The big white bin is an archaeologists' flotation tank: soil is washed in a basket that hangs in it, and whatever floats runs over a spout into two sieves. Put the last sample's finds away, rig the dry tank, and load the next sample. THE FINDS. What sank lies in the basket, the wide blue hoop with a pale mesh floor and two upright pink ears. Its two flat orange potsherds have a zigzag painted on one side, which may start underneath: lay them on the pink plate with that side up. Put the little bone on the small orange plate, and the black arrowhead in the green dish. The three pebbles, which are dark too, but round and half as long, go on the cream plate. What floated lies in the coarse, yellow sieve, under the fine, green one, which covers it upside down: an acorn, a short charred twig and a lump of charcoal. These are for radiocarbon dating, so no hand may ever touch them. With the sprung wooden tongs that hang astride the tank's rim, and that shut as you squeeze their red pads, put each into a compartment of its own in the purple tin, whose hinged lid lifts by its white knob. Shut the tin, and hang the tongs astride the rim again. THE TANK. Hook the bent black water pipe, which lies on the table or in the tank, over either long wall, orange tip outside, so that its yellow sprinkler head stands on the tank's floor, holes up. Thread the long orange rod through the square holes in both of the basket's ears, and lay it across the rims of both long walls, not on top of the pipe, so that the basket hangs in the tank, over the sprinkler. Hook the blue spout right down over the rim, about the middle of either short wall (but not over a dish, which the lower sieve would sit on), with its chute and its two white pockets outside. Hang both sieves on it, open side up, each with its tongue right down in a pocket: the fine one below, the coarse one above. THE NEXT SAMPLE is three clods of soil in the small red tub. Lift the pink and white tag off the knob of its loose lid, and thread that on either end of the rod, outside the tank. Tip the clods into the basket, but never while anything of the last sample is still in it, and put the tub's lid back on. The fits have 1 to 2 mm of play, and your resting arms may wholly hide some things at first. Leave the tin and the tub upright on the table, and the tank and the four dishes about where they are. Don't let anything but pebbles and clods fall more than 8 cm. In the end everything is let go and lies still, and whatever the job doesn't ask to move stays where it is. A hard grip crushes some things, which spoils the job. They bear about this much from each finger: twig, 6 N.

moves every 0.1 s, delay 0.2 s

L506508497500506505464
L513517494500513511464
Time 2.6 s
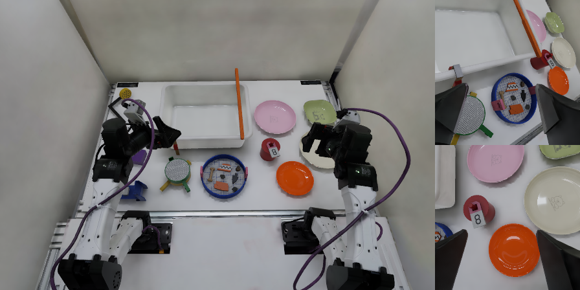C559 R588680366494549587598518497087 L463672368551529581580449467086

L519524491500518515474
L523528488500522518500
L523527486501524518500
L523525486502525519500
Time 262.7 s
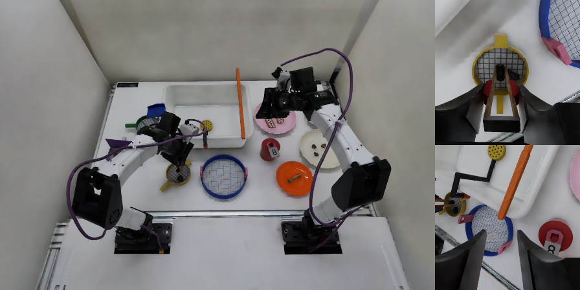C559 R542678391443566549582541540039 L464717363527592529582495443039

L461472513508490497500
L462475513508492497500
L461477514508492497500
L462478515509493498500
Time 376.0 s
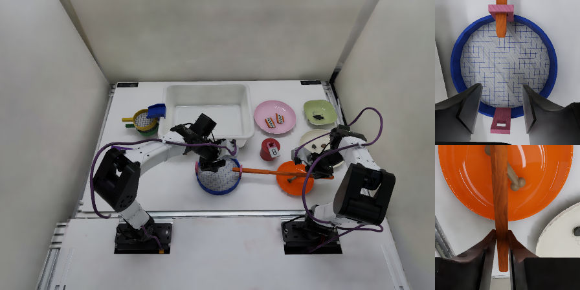C559 R597726352468595502508501600014 L503716359562579500496504400050

L475502489495505494500
L480504488495505495500
L482505487495505496500
L485505486495504497500
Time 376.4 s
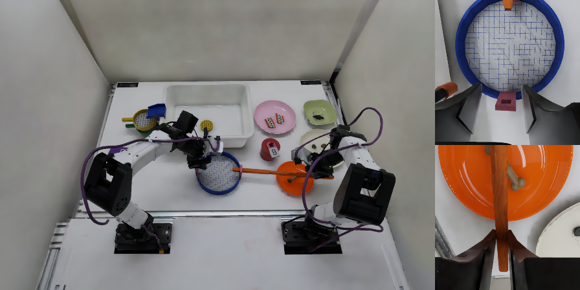C559 R597726352468595502508501600014 L493716361566575501496505400050

L485504488495503497500
L487504487494502497500
L487504488494502498500
L487505488494502498500
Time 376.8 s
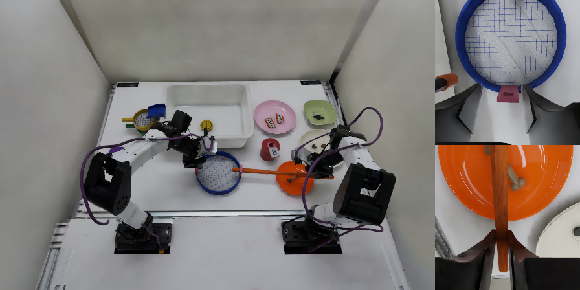C559 R597726352468595502508501600014 L489716362568574500493505400050

L488505487494502498500
L490505487493502498500
L491505487493501498500
L492506487493501498500
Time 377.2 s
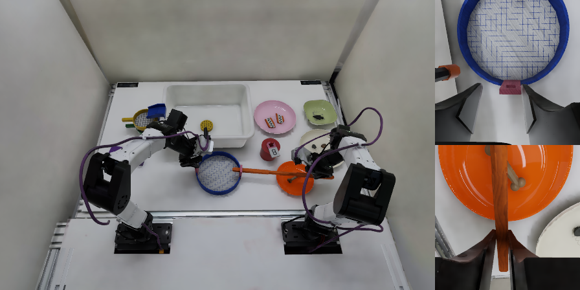C559 R597726352468595502508501600014 L486716363568573500493506400050

L494505487493501498500
L495505486493501499500
L497505485492501499500
L497505486492501499500
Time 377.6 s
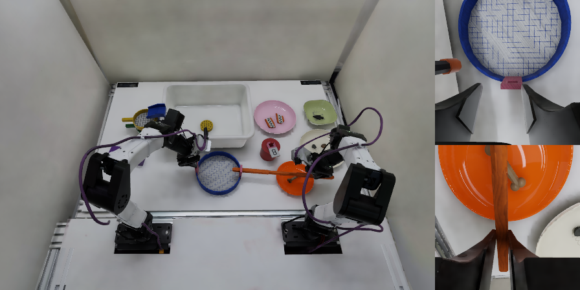C559 R597726352468595502508501600014 L485716364568573500493507401050

L498505486492501499500
L498505487493501498500
L498505489494500499500
L498505491495500499500
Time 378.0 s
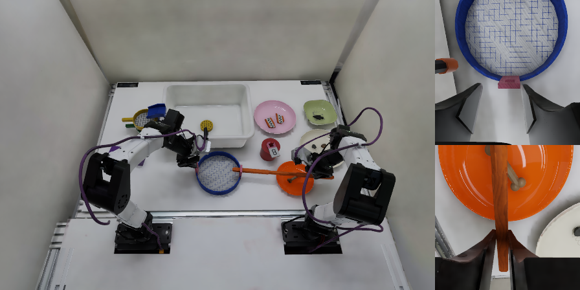C559 R597726352468595502508501600014 L484717362568573498492505400050

L499505493496500500500
L499504496
L499502499
hold
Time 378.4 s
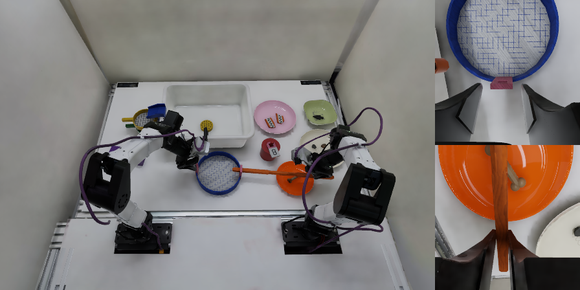C559 R597726352468595502508501600014 L484717360569572495492501400050

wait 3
L501506501
L501511502
L501515503
L502514506502499499500
L503511508503499499500
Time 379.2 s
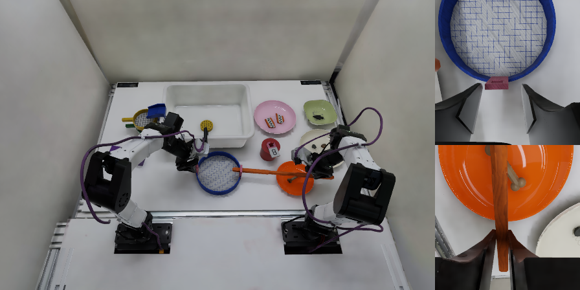C559 R597726352468595502508501600014 L484720359569572493492498400050

L503507509504499499500
L503505509504499499500
L503506508503499499500
L502508507
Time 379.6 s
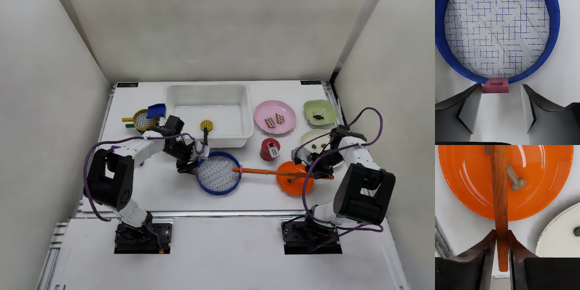C559 R597726352468595502508501600014 L484724359569572493492498400050

L502506506
L502503506
L502500507503499499500
L502499507503499499500
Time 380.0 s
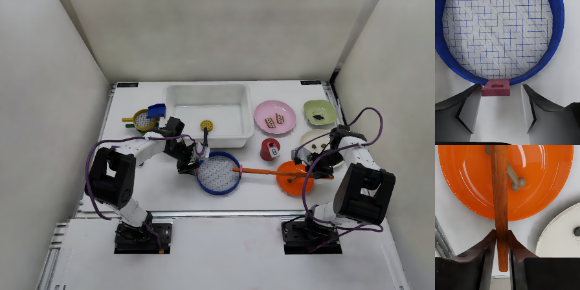C559 R597726352468595502508501600014 L484726359569572493492498400050

L502499506
L502499505
L501499504
L501499503
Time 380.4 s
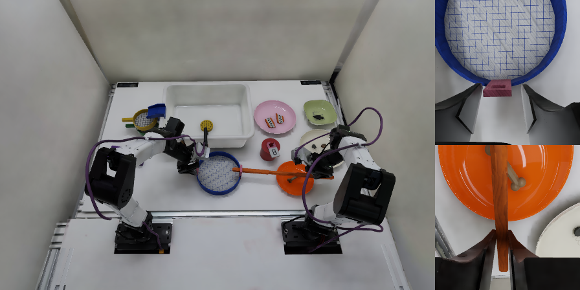C559 R597726352468595502508501600014 L484726360569572494492500400050

hold
hold
hold
hold
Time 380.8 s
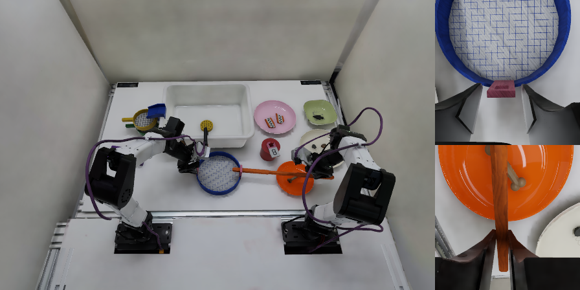C559 R597726352468595502508501600014 L484726361570571495492501400050

L500500500500500501475
L500500500500500501475
L500500500500500501482
L499500500500500501494
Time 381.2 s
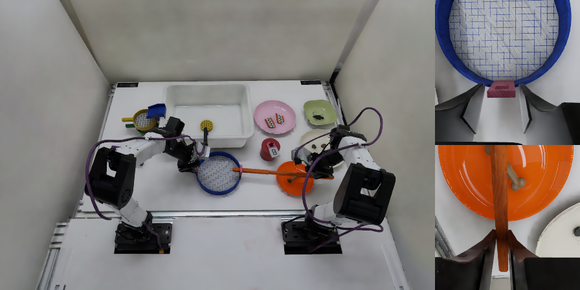C559 R597726352468595502508501600014 L484726361570571495493501400037

L499500500500500501494
L499500500500500501494
R497500500 L499500500500500501504
R495501500
R492501501
R491502501
R489503502501501501490
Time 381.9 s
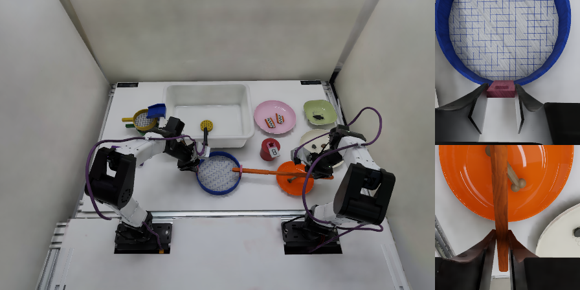C559 R597726352468595501507501600014 L484726361570571495493501400032

R487503502
R484504502501501503490
R482505502501501503490
R481505501501501504490
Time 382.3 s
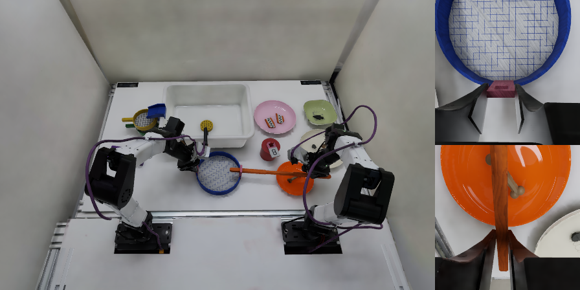C559 R594726353469595500506502600014 L484726361570572495493501400032

R480505501501501504490
R477504501501502504490
R474503501501502504490
R471502501502502504490
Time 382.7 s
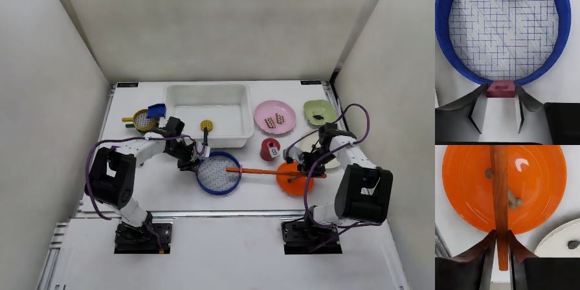C559 R590727353469595500506502600014 L484726361570572495493501400032

R471501501502502504490
R470501501502503504490
R470500501501503504490
R471501501501503504490
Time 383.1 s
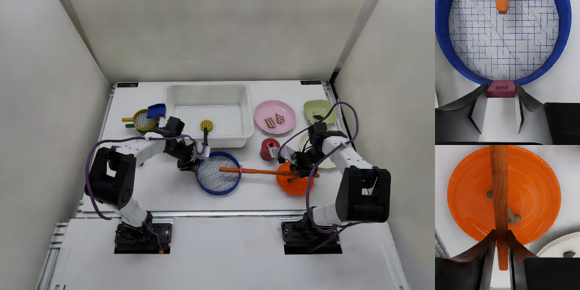C559 R583727354469595500505502600014 L484726361569572495493500400032

R471500501501503504490
R473500501501503504490
R475500502501503504490
R479500502501503504490
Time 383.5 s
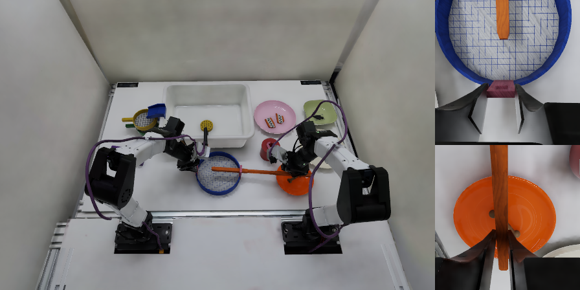C559 R575727354469595500505502600014 L484726361569572495493500400032

R481500503502503504490
R483500503501502504490
R484500503501502504490
R485500503501501504490
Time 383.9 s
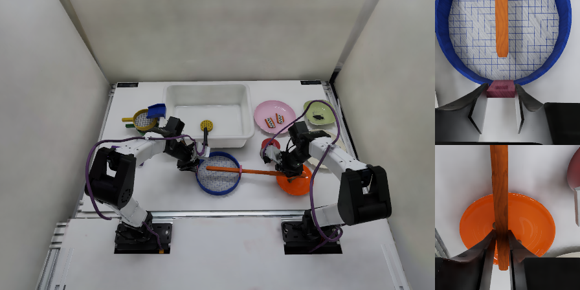C559 R570727354469595500506502600014 L484726361569572495493500400032

R485500504502501504490
R486500505502501503490
R487499505502501503490
R489499504501501504490
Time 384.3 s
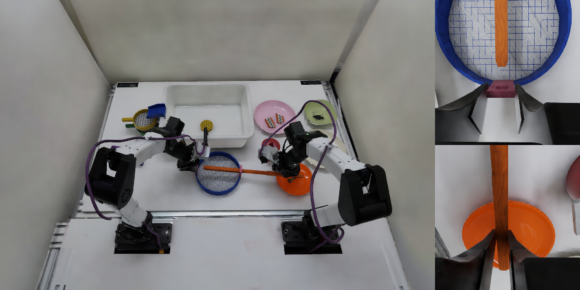C559 R568727354469595500507502600014 L484726361569572495493500400032

R492500504501501504490
R493499504501500504490
R493499504501500504490
R493499504501500504490
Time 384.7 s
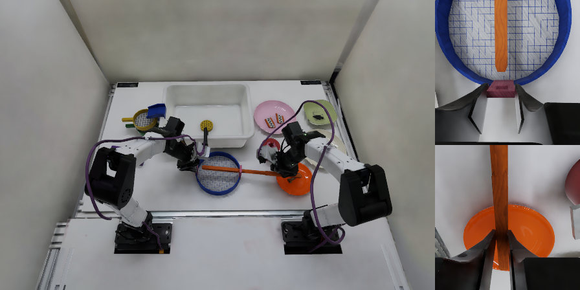C559 R566728354469595500507502600014 L484726361569572495493500400032

R493499504501500504490
R494499504501500503490
R495499504501500503490
R496498503
R496498503
R497498502
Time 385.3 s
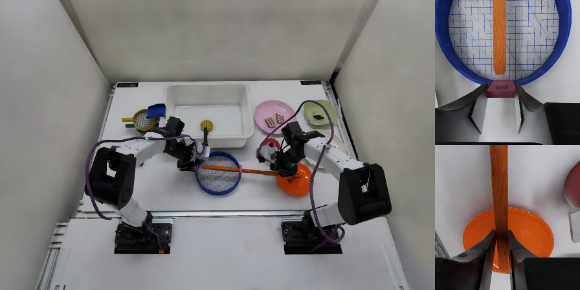C559 R566728354468595500507502600014 L484726361569572495493500400032

R498498502
R498498502
R498498502
R498498502
R498498502
R498498502
R498498501
R498499501
R498499501
R498499500
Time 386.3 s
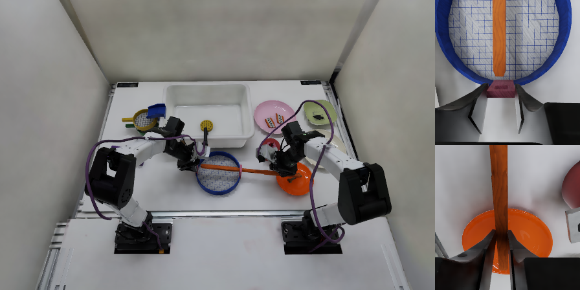C559 R565728354467594501507502600014 L484726361569572496493501400032

hold
L502499500
L504498501
L507496501
L509495501
L510495501
L509495501
R503500500 L506496502
R503501500 L505497503
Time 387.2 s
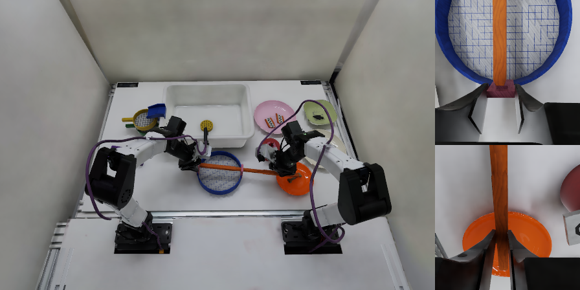C559 R564727354465594501507502600014 L485725361569572495493500400032

R503501500 L504497503
R503501500 L504497503
R503501500 L504497503
R503501499 L504497502
R504501499 L504498501
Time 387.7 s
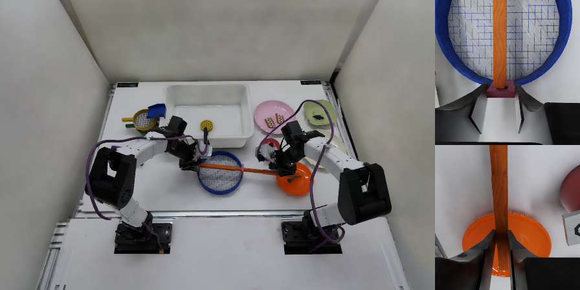C559 R564727355465594501507502600014 L486725361569573496494500400032

R504501499 L503498501
R504501499 L502499501
R503501499 L501499501
R503501499 L501498501
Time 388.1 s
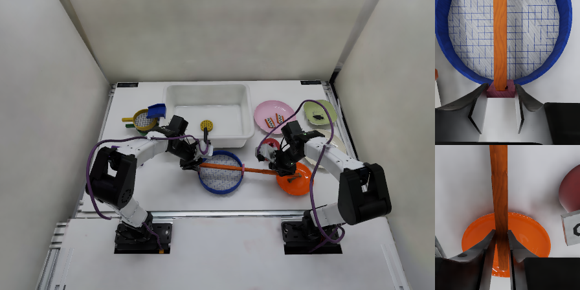C559 R564727355465594501507501600014 L486725361568573496493500400032

R503501498 L501498500
R503501498 L501498500
R502501498
R502500498
R502500498
R502500498
hold
L500497500
L499494501
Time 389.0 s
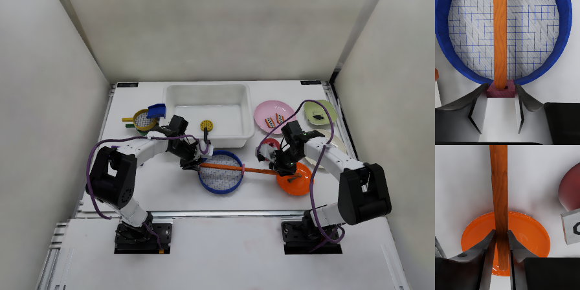C559 R564727355466594502507501600014 L486725361568573496493500400032

L499493501
L499492501
L499494500
L499495499
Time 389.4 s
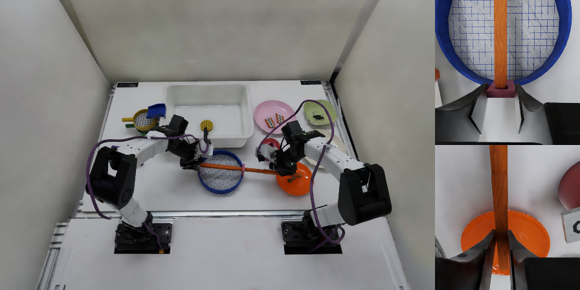C559 R565727355466594502507501600014 L486724361568573496493500400032

L499496499
L499496499
L499496499
L499496499
L500496500
L500496500
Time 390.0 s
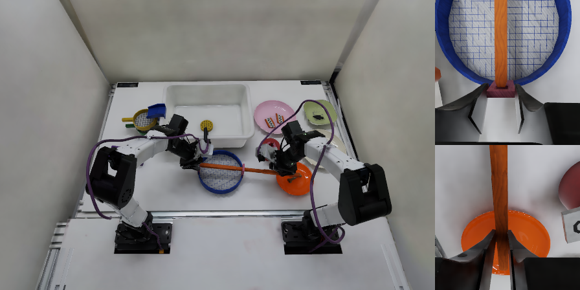C559 R565727355466594502507501600014 L486724361568573495493500400032

L501496500
L501497500
L501498500
hold
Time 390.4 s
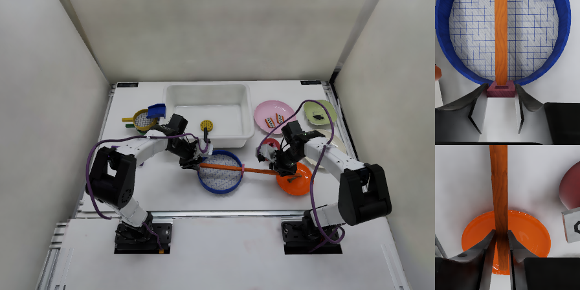C559 R565727355466594501507501600014 L486723361568573495493500400032

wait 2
L503500500
L506500500
L509500500
L511501500
L511501500
L509501501
L506502502
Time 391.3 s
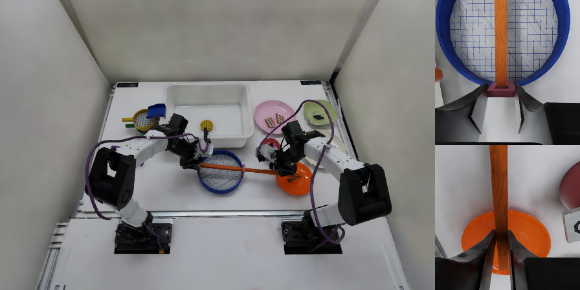C559 R565727355466594501507501600014 L487723361569572495493500400032

L504502502
L504502502
L504502502
L504502502
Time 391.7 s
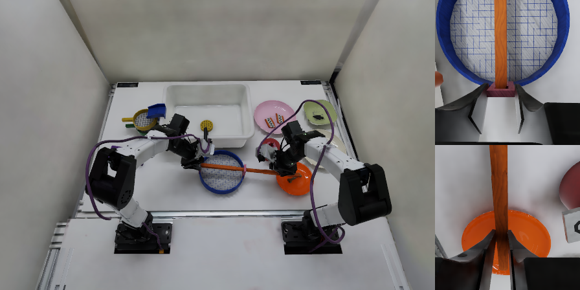C559 R565727355466594501507501600014 L488723361569572495493500400032

L502503501
L500503501
L500503502
L499503501
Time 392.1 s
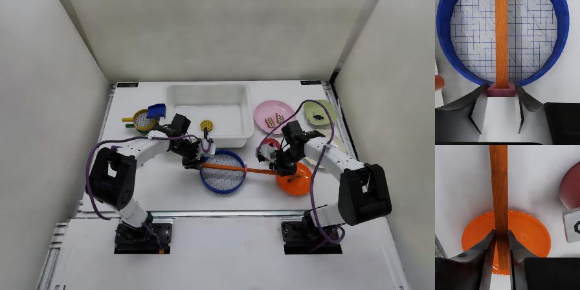C559 R565727355466594501507501600014 L489722361570572495493500400032

L499503501
L499503501
L499503501
L499503501
L499503501
L498502501
L498502501
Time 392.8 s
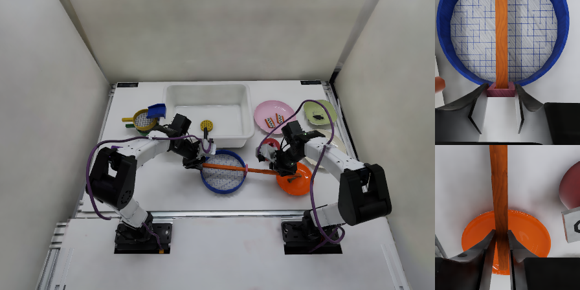C559 R565727355466594502507501600014 L490722361570572495493501400032

L497502501
L497502500
L497502500
L498501500
L498501500
L498501500
L498501500
L499501499
hold
R497500500
R495500500500500499490 L500501500
R493499500 L500501499500500500500
R490499500499500498490
R487498500 L500502499
R485497501499499497490 L501503498
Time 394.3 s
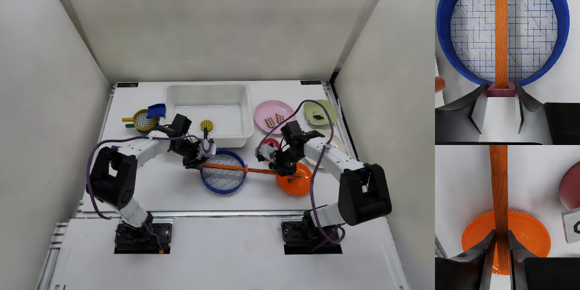C559 R564727355467594502508501600014 L489723361569572496493501400032

R484496502500499497490 L502503498
R483495502500499496490 L502504497
R481495502500500497490 L502505497
R478495503 L503505497
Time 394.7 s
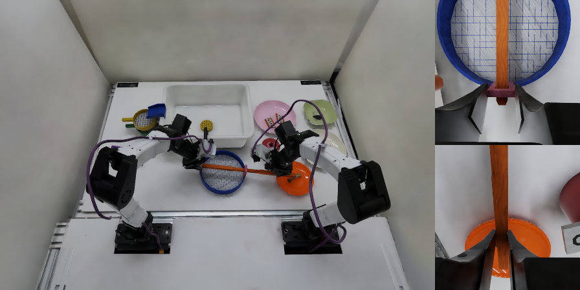C559 R561727354469595501507502600014 L489723361568573495493500400032

R476495504 L504505497
R474495505 L504505496502501497490
R472495504 L503505496
R471495505 L503503496501501498504
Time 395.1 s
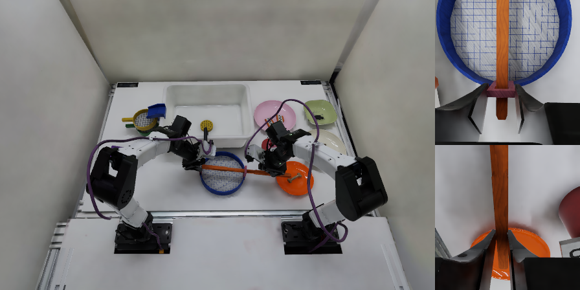C559 R555727354471596500507502600014 L489725361568573495494500400032

R471495504 L503501497
R472496504 L503500497
R477496504 L503500497501501498490
R479496504 L503500497
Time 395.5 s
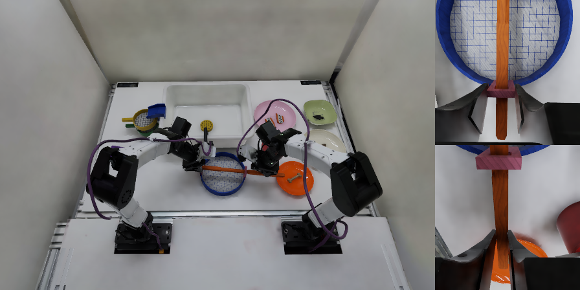C559 R549727354472596500508503600014 L489726360569573496494500400032

R480496504 L503499497501501498504
R480496504 L503499498
R480496503 L503499498
R482496503 L502499498501501499490
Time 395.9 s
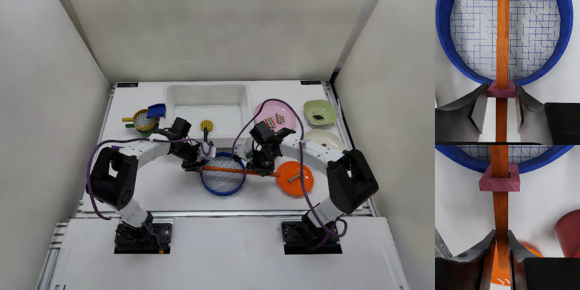C559 R545727354473596500508503600014 L489726360569572496494500400032

R482496504 L502499499
R483496504 L501499499500501499504
R485496504
R487496504
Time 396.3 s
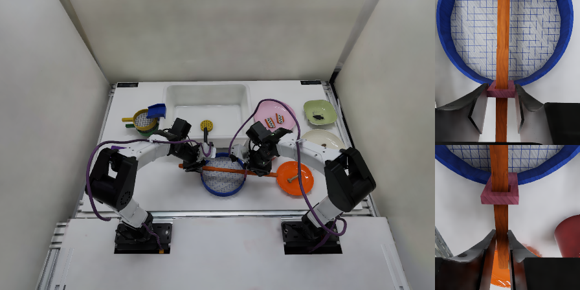C559 R543727354473596499508503600014 L489726360569572496494501400032

R488496504502499502490
R489496504502499502490
R490497504502499502490
R493497504
